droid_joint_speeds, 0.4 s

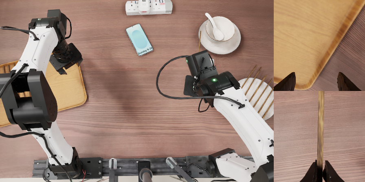R joints 19 77 53 -49 10 25, 274 -186 112, 33 -9 -94, -17 -99 3, 5. L joints 1 116 91 -70 0 -34, 365 273 78, -9 0 -100, 62 -79 -6, 51. Camera 16 18 889, 30 1 -95, -1 -100 -1

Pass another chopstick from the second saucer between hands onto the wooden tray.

[0.05, 0.10, 0.03, 0.10, -0.22, -0.59, 1.00, -0.26, 0.02, 0.09, -0.07, 0.00, -0.48, 0.38]
